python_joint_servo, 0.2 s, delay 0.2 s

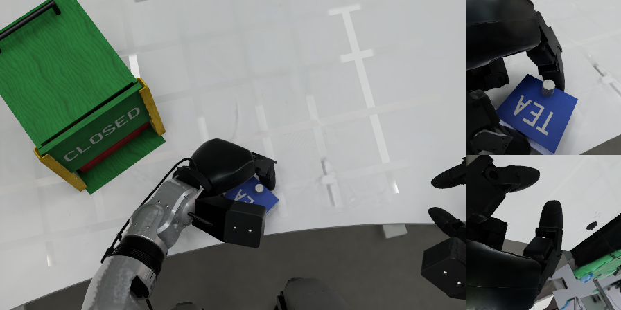R joints 48 -48 -20 -47 3 23 -19, 201 -234 180, 46 49 -74, 88 -31 35, 25, tips -8 70 129, -5 103 127, -47 46 61. L joints -42 19 -60 45 17 -20 -6, 268 -15 26, -41 -28 -87, -57 82 1, 58, tips -2 -50 130, -2 -118 136, -43 -44 60. Camera 124 45 951, 23 -5 -97, -20 -98 0
right.servo_j([0.838, -0.838, -0.341, -0.817, 0.049, 0.410, -0.334])
right.gripper.move(0.025)
right.move_thumb(-0.008, 0.070, 0.129)
right.move_index(-0.005, 0.103, 0.127)
right.move_middle(-0.047, 0.046, 0.061)
left.servo_j([-0.738, 0.334, -1.053, 0.793, 0.300, -0.358, -0.106])
left.gripper.move(0.058)
left.move_thumb(-0.002, -0.050, 0.130)
left.move_index(-0.002, -0.118, 0.136)
left.move_middle(-0.043, -0.044, 0.060)

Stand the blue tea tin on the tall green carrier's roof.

right.gripper.move(0.032)
right.move_middle(-0.047, 0.046, 0.060)
left.servo_j([-0.723, 0.547, -0.951, 0.274, 0.208, -0.062, -0.325])
left.gripper.move(0.014)
left.move_thumb(-0.002, -0.050, 0.129)
